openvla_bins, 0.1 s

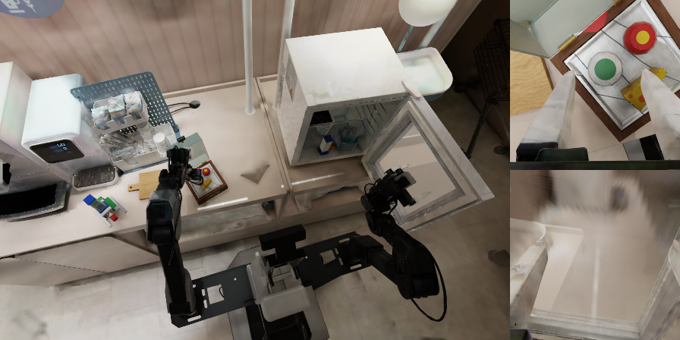R 547 31 894, 91 -36 22, 42 81 -40, 98. L -265 11 1112, 2 -4 100, 100 9 -1, 56. Camera 1136, 0 -43 -90

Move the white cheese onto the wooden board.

128 128 128 128 128 128 255 129 130 130 127 131 131 148
